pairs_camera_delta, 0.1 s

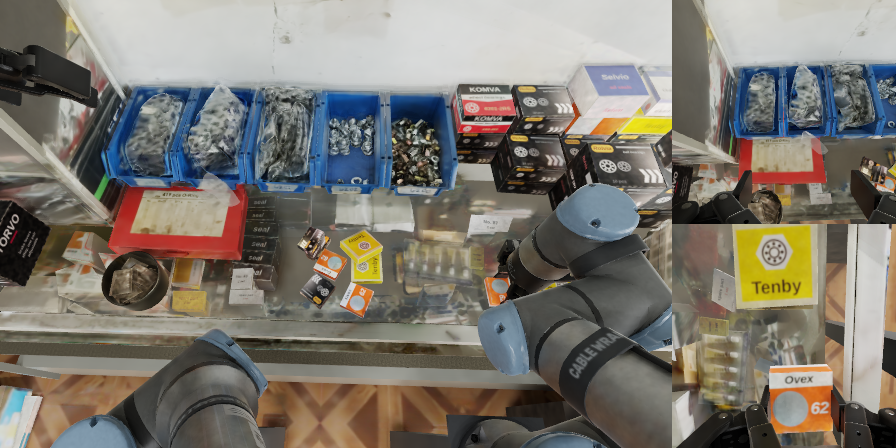R 321 131 719, 1 48 88, -3 88 -48, 52. L -318 -144 425, 5 -1 100, 100 5 -5, 88. Camera 734, -1 -48 -88

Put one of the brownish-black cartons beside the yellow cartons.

R: position x=+0 y=+7 z=+13 grip=-40
